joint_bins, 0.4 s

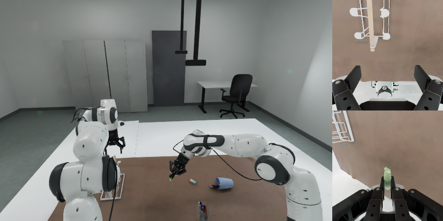R joints 25 18 9 -99 38 122 13, 479 77 171, -23 56 -80, -2 -82 -57, 13. L joints -4 -2 3 -93 -2 84 0, 513 436 337, -15 -3 -99, 5 -100 3, 88. Camera -411 180 976, 93 -7 -36, -7 -100 0

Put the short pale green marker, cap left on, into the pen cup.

120 102 130 103 133 120 65 0 128 128 128 128 128 128 128 254
